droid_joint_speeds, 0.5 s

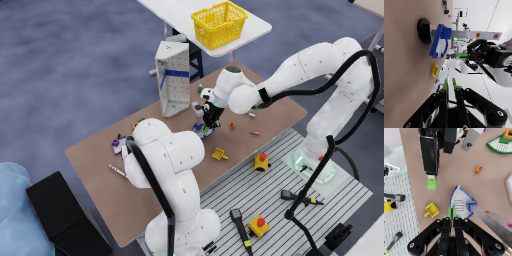R joints 3 -5 44 -135 27 145 -51, 361 18 116, 5 37 -93, 99 -16 -1, 6. L joints -23 4 15 -147 -75 95 50, 319 110 104, -32 -92 -21, 16 -27 95, 18. Camera -274 578 1171, 50 -38 -78, -60 -80 0

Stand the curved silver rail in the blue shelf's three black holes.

[-0.01, 0.07, 0.02, 0.00, -0.13, 0.04, 0.07, 0.99, -0.03, 0.01, -0.02, 0.06, 0.08, 0.03, -0.17, 0.79]
